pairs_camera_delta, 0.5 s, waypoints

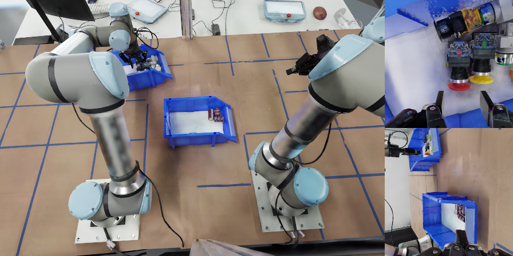R 412 -238 894, -86 28 43, 51 37 77, 0. L -292 -330 1118, 1 46 89, 100 -1 0, 45. Camera 952, -2 -46 -89

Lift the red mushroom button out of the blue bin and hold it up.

R: position x=+0 y=+0 z=+0 rotation rx=+0.0 ry=+0.1 rz=+0.1 grip=+1 | L: position x=+0 y=-6 z=+45 rotation rx=+0.2 ry=+0.1 rz=-0.9 grip=+1
